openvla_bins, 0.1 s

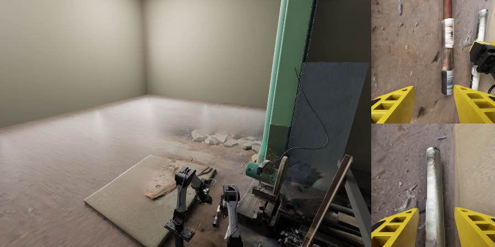R 389 747 1619, 51 52 69, 85 -18 -49, 44. L 175 657 1595, 42 78 46, 88 -23 -41, 49. Camera 1262, 0 -95 -31

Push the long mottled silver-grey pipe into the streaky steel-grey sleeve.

129 131 129 127 128 127 118 128 128 128 128 128 128 135
